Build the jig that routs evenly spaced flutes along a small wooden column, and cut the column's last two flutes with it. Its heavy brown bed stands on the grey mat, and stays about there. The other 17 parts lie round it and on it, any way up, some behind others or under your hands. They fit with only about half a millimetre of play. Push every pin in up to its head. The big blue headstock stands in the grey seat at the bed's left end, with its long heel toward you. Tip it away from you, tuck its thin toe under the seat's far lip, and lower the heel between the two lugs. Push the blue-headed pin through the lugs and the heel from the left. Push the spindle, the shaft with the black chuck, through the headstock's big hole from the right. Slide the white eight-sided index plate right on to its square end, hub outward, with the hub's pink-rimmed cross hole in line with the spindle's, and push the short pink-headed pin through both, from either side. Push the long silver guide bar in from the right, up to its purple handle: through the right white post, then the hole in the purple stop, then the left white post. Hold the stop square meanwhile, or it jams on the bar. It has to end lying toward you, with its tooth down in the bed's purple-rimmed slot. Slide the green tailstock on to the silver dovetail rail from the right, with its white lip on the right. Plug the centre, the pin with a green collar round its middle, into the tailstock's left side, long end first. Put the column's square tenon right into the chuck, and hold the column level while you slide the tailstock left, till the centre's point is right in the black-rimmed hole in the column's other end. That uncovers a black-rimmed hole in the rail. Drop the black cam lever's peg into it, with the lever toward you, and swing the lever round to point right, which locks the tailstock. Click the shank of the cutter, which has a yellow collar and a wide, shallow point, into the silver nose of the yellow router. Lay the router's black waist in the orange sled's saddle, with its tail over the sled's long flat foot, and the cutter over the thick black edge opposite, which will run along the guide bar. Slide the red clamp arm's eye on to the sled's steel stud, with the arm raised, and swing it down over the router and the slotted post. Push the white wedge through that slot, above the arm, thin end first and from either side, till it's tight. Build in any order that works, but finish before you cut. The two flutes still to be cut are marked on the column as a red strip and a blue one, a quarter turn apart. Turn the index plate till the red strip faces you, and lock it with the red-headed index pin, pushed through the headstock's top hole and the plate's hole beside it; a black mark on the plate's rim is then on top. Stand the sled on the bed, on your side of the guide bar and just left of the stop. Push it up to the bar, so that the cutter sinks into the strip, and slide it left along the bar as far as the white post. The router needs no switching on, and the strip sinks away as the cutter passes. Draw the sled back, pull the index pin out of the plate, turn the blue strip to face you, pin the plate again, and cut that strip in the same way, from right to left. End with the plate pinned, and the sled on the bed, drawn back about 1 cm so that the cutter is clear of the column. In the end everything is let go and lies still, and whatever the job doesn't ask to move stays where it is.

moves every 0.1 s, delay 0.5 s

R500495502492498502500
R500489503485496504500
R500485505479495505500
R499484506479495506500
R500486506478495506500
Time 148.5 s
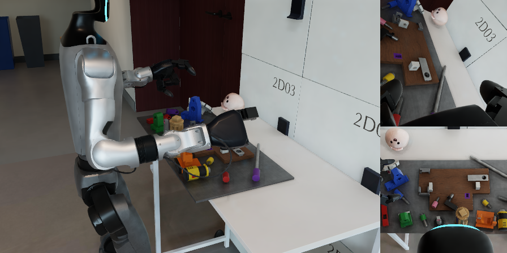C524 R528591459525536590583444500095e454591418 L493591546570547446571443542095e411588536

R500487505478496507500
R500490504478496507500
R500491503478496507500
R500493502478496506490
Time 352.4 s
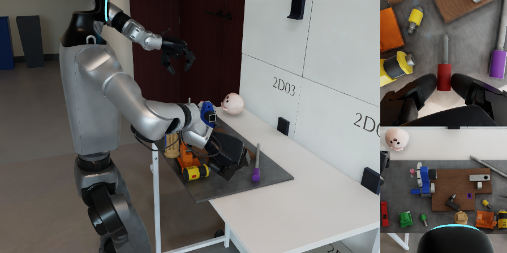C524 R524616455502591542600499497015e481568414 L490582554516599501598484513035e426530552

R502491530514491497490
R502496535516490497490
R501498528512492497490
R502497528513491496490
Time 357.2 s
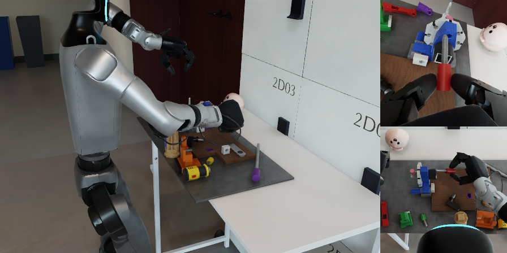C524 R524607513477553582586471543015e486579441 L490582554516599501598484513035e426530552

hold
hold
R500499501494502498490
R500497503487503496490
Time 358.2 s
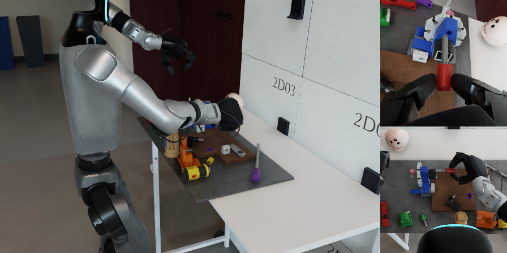C524 R524607513482563575585472544015e488577442 L490582554516599501598484513035e426530552

R499502504492503497490
R502501501495502498490
R503499500498501499490
R502499500
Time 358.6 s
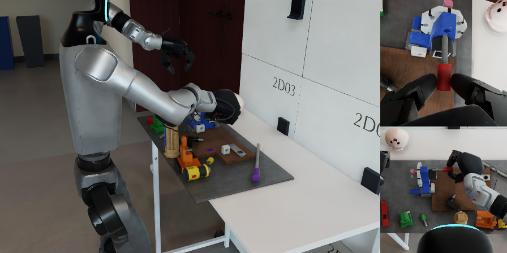C524 R524606515489577563587476544015e490574446 L490582554516599501598484513035e426530552

R501499501
R502498501
R502498501
R501499501
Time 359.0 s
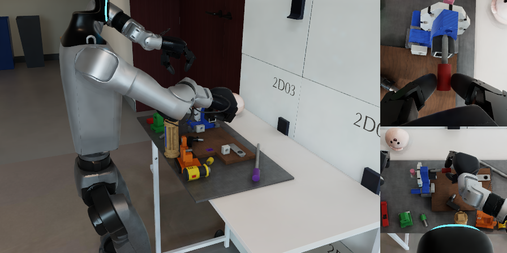C524 R523606516493582556587478543015e490573450 L490582554516599501598484513035e426530552

hold
hold
hold
R497499505496500506490
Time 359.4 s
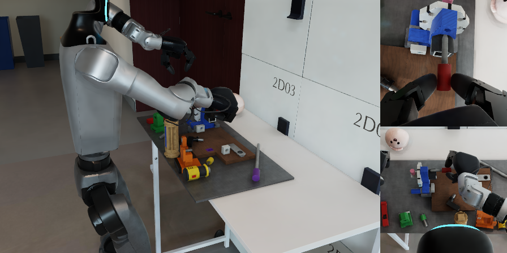C524 R523606516493583556587478543015e490573450 L490582554516599501598484513035e426530552

R495499509493501512490
R494502511491501517490
R494505509490502520490
R493504510491501519490
R490503511493500517490
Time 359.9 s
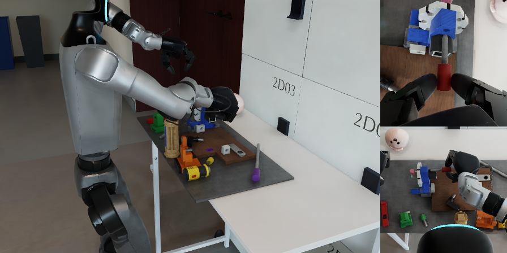C524 R523606516493583556587478544015e490572451 L490582554516599501598484513035e426530552

R489502513496499514490
R488501515497497513490
R487499517498496513490
R486499518498496513490
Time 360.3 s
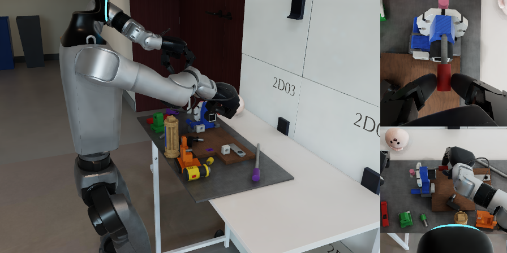C524 R523606519481586546591498542015e490567459 L490582554516599501598484513035e426530552

R487499515499496510490
R490499512500496506490
R493499508501496503490
R494499507501496501490
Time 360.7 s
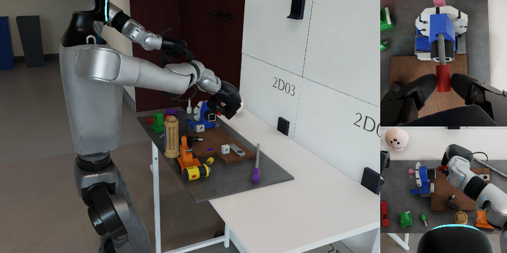C524 R523607520469586540591515538015e488562466 L490582554516599501598484513035e426530552

R494498507501495500490
R494498507501496500490
R494498507501496500490
R495499506502497500490
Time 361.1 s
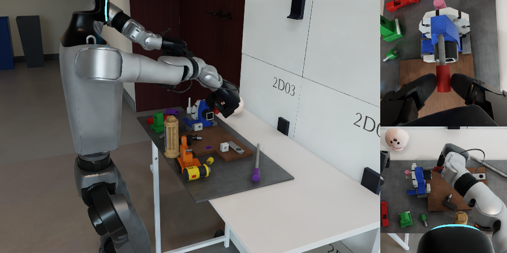C524 R521607523460584538589525537015e484559473 L490582554516599501598484513035e426530552

R495499505502497500490
R495499505501497501490
R495499504
R497500502
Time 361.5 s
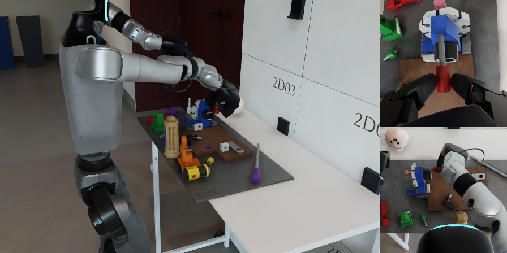C524 R521607523460584537589525538015e484559474 L490582554516599501598484513035e426530552

hold
hold
hold
hold
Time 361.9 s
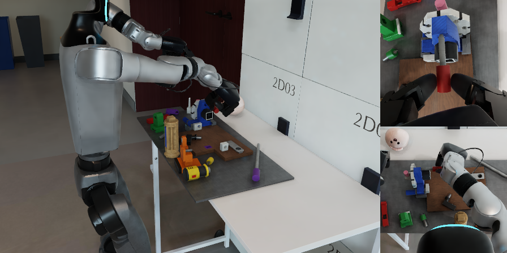C524 R520606524460584537588524540015e484559474 L490582554516599501598484513035e426530552

R500500498
R501500495
R501500494
R502501492
R505502489
R505502489
R506502490498503499490
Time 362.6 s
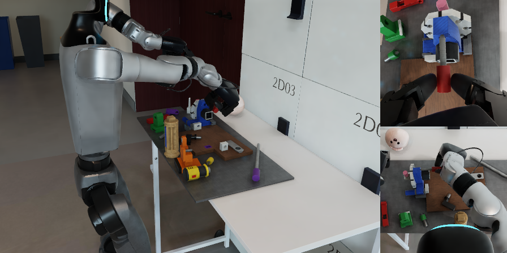C524 R520606524459583537587524542015e485559473 L490582554516599501598484513035e426530552

R507502491498504499490
R508503491498505499490
R508503491498505499490
R508503491498505499490
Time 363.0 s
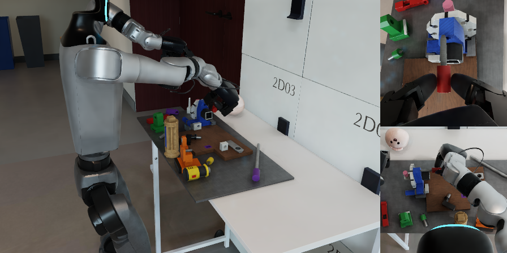C524 R519605524457582537586525545015e487559471 L490582554516599501598484513035e426530552

R508502492498504499490
R507501494499503499490
R506501495
R504500497
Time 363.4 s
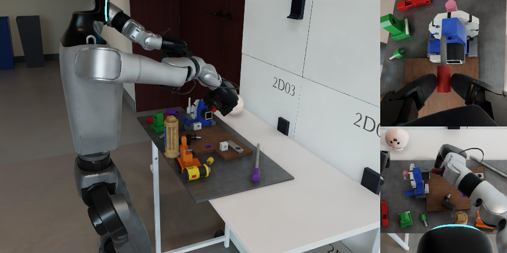C524 R518605523456582537586525545015e487559470 L490582554516599501598484513035e426530552

R503500498
hold
hold
hold
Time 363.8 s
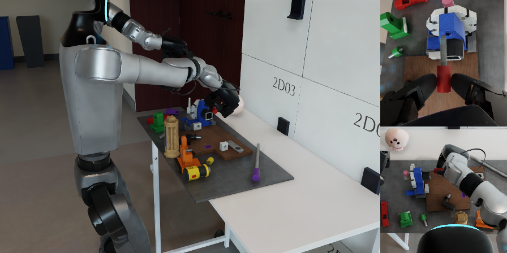C524 R520606522457582537587526542015e487560469 L490582554516599501598484513035e426530552

hold
R499500501501497499490
R499500501503495498490
R498500501504493497490
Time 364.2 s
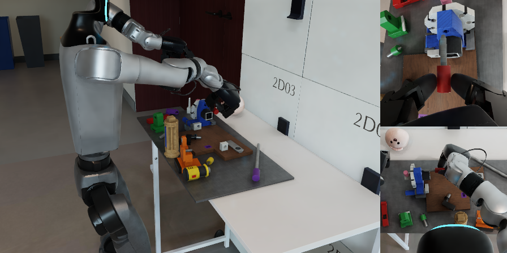C524 R520606521458583537587525542015e488560469 L490582554516599501598484513035e426530552

R497499502504492497490
R496499503503493498490
R497499503502496499490
R498500502
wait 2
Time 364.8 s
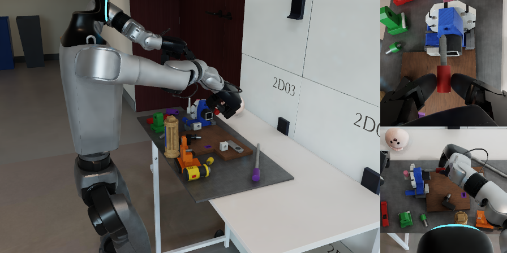C524 R521606521458583538586522546015e489561466 L490582554516599501598484513035e426530552

hold
R499500501499501495490
R499501502499502490490
R499501502499503488490
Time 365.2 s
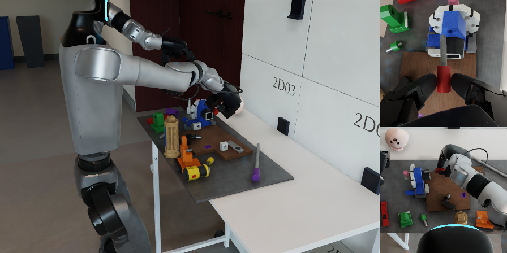C524 R520606521458583538584520550015e490561465 L490582554516599501598484513035e426530552

R499501502499503488490
R499499505500502492490
R498500507500501497490
R499500505
R501500503
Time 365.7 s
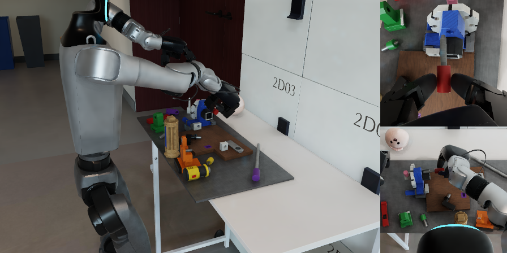C524 R520607522466586537586513549015e489562465 L490582554516599501598484513035e426530552

R500498502
R499498502
R499497502
R500496503
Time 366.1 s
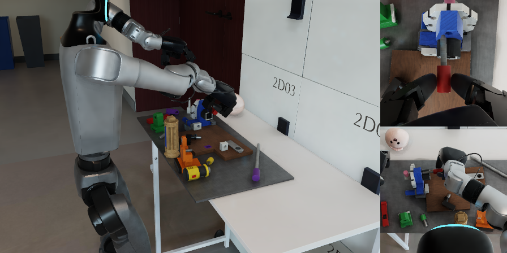C524 R519607523472589537588508547015e489563465 L490582554516599501598484513035e426530552

R501497503
R502498504
R501500503
R500500503
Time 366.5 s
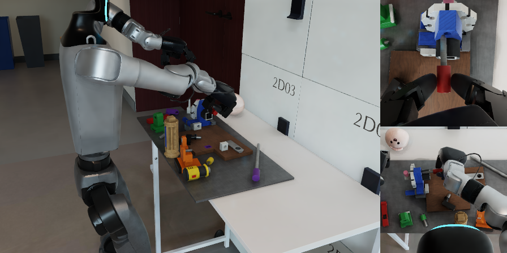C524 R519607523472588537588508547015e488563466 L490582554516599501598484513035e426530552

hold
R498500501
R498499501
R498499502
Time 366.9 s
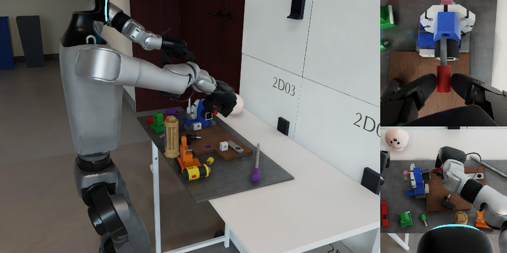C524 R520607524472588537588508547015e488563467 L490582554516599501598484513035e426530552

R499499502
R500499502
R501499503
R501499504
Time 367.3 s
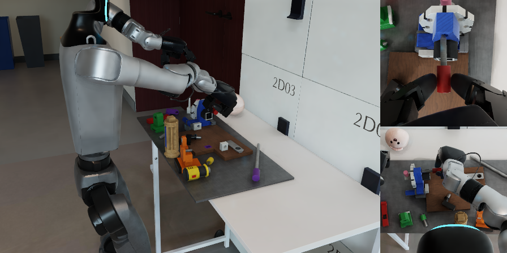C524 R520607524472588538588508547015e488563467 L490582554516599501598484513035e426530552

R500500503
hold
R498500501
R498500501
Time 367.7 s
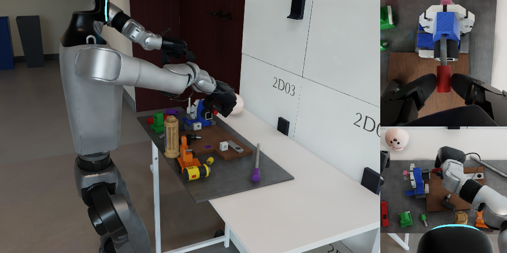C524 R520607524472588538588508546015e488563467 L490582554516599501598484513035e426530552

R497498502
R496497502
R496498502
R497498502
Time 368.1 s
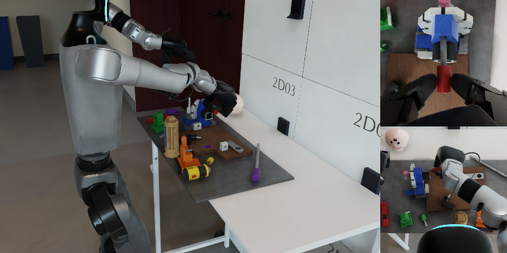C524 R520607525472588538588508547015e487563468 L490582554516599501598484513035e426530552

R497499502
R497499502
R497499502
R497499502
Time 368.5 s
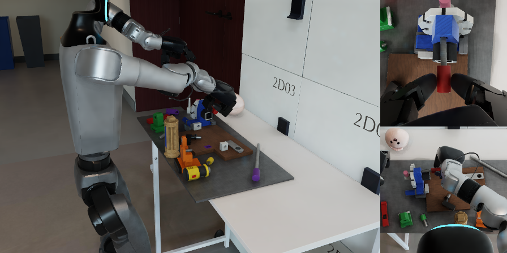C524 R520607525473589537588507546015e487563468 L490582554516599501598484513035e426530552

R497499502
R498499502
R498499502
R498500502
R498500502
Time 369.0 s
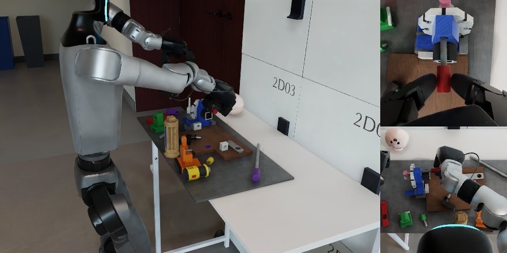C524 R520607525473589537588507546015e487563468 L490582554516599501598484513035e426530552

hold
hold
hold
hold
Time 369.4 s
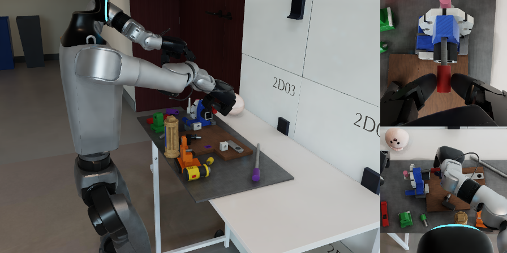C524 R519607525473589537588507546015e487563468 L490582554516599501598484513035e426530552

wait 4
R499500501501502495490
R498499501503503490490
R498498502501501491490
R500498502499497495490
R502500502499496498490
R503502502501494499490
R502503501503498500490
